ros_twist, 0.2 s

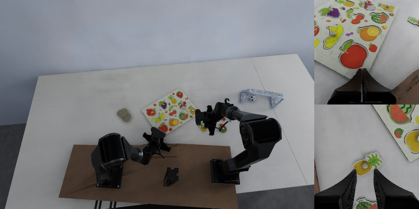R 240 -232 50, 1 14 -99, 100 -9 0, 25. L 191 14 16, 61 -41 -68, -55 -83 0, 0. Camera -98 40 976, 46 -1 -89, -3 -100 -1

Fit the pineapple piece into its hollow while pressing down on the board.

right_twist: {linear: {x: 0.001, y: 0.009, z: -0.028}, angular: {x: 0.00, y: 0.00, z: 0.00}}
right_gripper: {position: 0.025}
left_twist: {linear: {x: 0.000, y: 0.000, z: 0.000}, angular: {x: 0.00, y: 0.00, z: 0.00}}
left_gripper: {position: 0.000}
